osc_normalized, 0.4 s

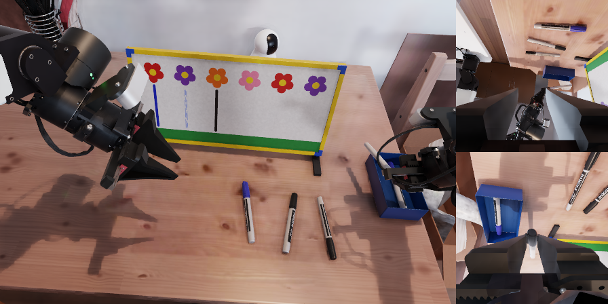R 348 -315 128, 40 15 -90, -17 98 9, 14. L 284 78 217, -4 -76 -65, 99 5 -12, 33. Camera 2 -11 586, 65 1 -76, 5 -100 3

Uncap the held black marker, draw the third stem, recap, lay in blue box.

[0.072, -0.163, -0.198, -0.111, 0.077, -0.210, 1.00, 0.000, 0.000, 0.000, 0.000, 0.000, 0.000, 0.23]
